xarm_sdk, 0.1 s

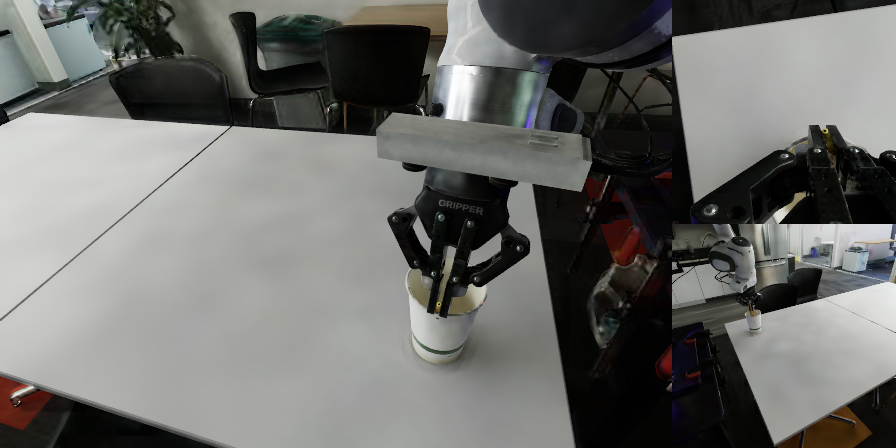R 447 221 122, 7 36 -93, 98 -19 0, 9. Camera 460 494 427, 25 -75 -61, -96 -26 -7
arm.set_servo_cartesian([446.6, 220.6, 122.1, 179.9, -21.6, 78.9])
arm.set_gripper_position(83)

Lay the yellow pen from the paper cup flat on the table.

arm.set_servo_cartesian([444.8, 223.9, 131.1, 180.4, -21.8, 78.9])
arm.set_gripper_position(0)
